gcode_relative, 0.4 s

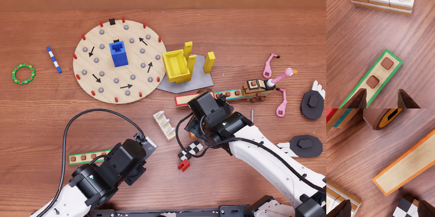R 259 -107 83, 28 10 -96, -52 -82 -23, 57. L 184 90 88, 44 -27 -86, -71 -69 -15, 27. Camera 48 24 895, 32 -2 -95, -3 -100 1

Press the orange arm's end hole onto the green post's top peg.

T1 G91 G1 X3.0 Y-7.5 Z-2.2 A2.7 B6.3 C-9.8 S56.3
T2 G91 G1 X-29.1 Y23.1 Z-1.3 A2.1 B-2.3 C0.4 S27.1
